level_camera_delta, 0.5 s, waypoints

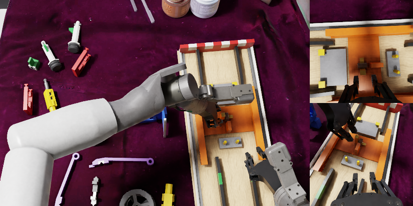R 253 1026 204, -30 60 74, 90 -8 43, 25. L 171 1058 316, 49 87 3, 11 -2 -99, 27. Camera 1113, 0 95 32, 100 0 0

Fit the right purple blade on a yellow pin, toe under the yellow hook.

R500500500500500500501 L459456495498489504501
